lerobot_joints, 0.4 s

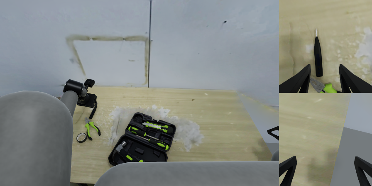R joints 39 50 53 -113 19 45 -53, 360 -536 147, 57 9 -82, 17 -99 1, 89. L joints -9 27 1 -92 -1 64 -33, 567 340 99, 41 -9 -91, -23 -97 -1, 44. Torso joints 720. Base. Camera 65 59 699, 69 1 -72, 0 -100 -2
{"right_j1.pos": 39.0, "right_j2.pos": 50.1, "right_j3.pos": 53.4, "right_j4.pos": -113.4, "right_j5.pos": 19.4, "right_j6.pos": 45.2, "right_j7.pos": -53.0, "right_grip.pos": 99, "left_j1.pos": -8.6, "left_j2.pos": 27.5, "left_j3.pos": 1.1, "left_j4.pos": -91.8, "left_j5.pos": -1.2, "left_j6.pos": 63.7, "left_j7.pos": -32.9, "left_grip.pos": 49, "t1.pos": 720.0, "forward.pos": 0.0, "left.pos": 0.0, "turn_left.pos": 0.0}

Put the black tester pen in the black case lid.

{"right_j1.pos": 39.0, "right_j2.pos": 50.1, "right_j3.pos": 53.4, "right_j4.pos": -113.4, "right_j5.pos": 19.4, "right_j6.pos": 45.2, "right_j7.pos": -53.0, "right_grip.pos": 99, "left_j1.pos": -10.4, "left_j2.pos": 24.4, "left_j3.pos": 2.7, "left_j4.pos": -85.2, "left_j5.pos": -2.1, "left_j6.pos": 61.7, "left_j7.pos": -31.2, "left_grip.pos": 50, "t1.pos": 720.0, "forward.pos": -0.1, "left.pos": 0.2, "turn_left.pos": 0.0}
